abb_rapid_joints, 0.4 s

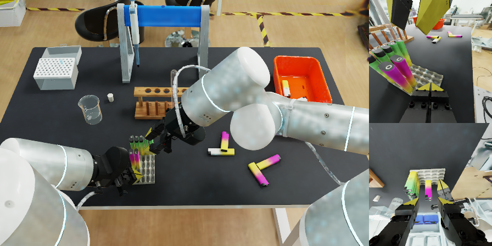R joints -67 56 -37 109 -93 49 -129, 597 101 115, 3 64 -76, -100 4 0, 42. L joints 80 76 68 117 61 96 -11, 550 138 20, 31 -64 -71, -90 -43 -1, 0. Camera 66 24 859, 63 -2 -78, -2 -100 1
T_ROB_R: MoveAbsJ [-66.7,56.3,-37.4,109.4,-92.7,48.8,-128.6], vmax, fine, tool0;
T_ROB_R: g_MoveTo 41.7;
T_ROB_L: MoveAbsJ [79.8,76.0,68.1,116.7,60.7,95.9,-11.2], vmax, fine, tool0;
T_ROB_L: g_MoveTo 0.0;

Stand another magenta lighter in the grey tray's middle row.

T_ROB_R: MoveAbsJ [-66.7,56.6,-37.4,109.6,-91.7,48.9,-127.7], vmax, fine, tool0;
T_ROB_R: g_MoveTo 41.8;
